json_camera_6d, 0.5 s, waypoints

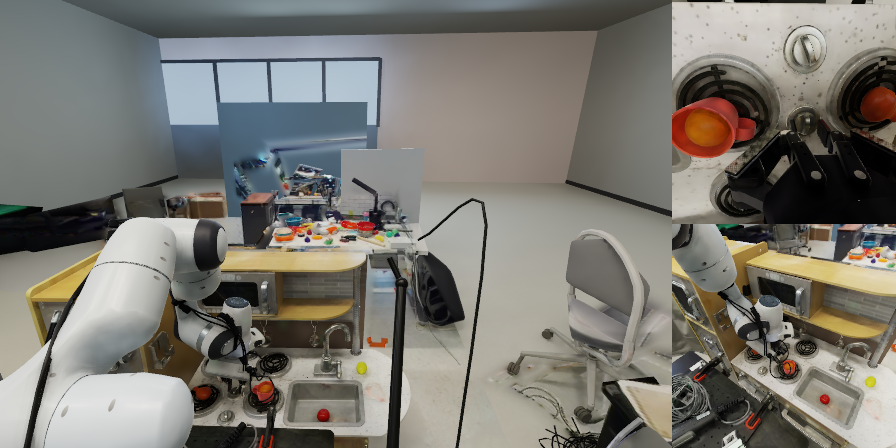R -336 546 1105, -13 92 37, -99 -15 1, 34. Camera 884, 0 -95 -30
{"arm": {"position": [-0.336, 0.546, 1.105], "rotation": [-0.065, 0.364, -0.929, -0.989, -0.149, 0.010], "gripper": 0.034}}

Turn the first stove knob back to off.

{"arm": {"position": [-0.336, 0.539, 1.051], "rotation": [0.152, 0.321, -0.935, -0.984, -0.042, -0.175], "gripper": 0.034}}
